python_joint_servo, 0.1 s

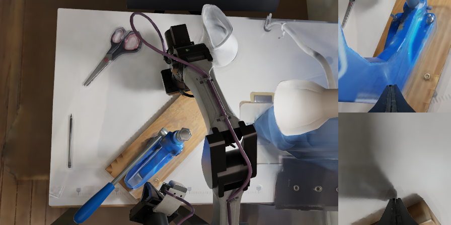R joints 13 135 107 -64 4 0, 431 -143 20, -3 -7 -100, 22 -97 6, 0. L joints -85 102 60 -51 -49 -54, 153 -44 94, 74 11 -66, -31 -82 -48, 0. Camera 212 26 1004, 14 -14 -98, -2 -99 14
right.servo_j([0.221, 2.361, 1.866, -1.124, 0.063, 0.000])
right.gripper.move(0.000)
left.servo_j([-1.481, 1.777, 1.049, -0.896, -0.853, -0.944])
left.gripper.move(0.000)

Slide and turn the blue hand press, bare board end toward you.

left.servo_j([-1.480, 1.765, 1.057, -0.898, -0.851, -0.945])
